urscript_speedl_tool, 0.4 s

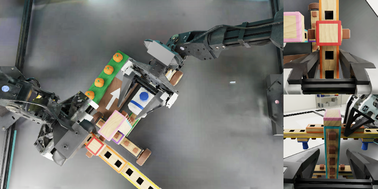R -53 596 118, -61 1 -79, -79 1 61, 50. L -156 599 47, 38 88 -29, -62 1 -78, 31. Camera 774, -4 97 25, 100 4 0

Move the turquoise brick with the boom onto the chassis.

speedl(in_tool([0.000, 0.000, 0.000, 0.00, 0.00, 0.00]), a=5) # right
rq_move(46) # right
speedl(in_tool([0.000, 0.002, 0.000, 0.00, 0.00, -0.01]), a=5) # left
rq_move(255) # left
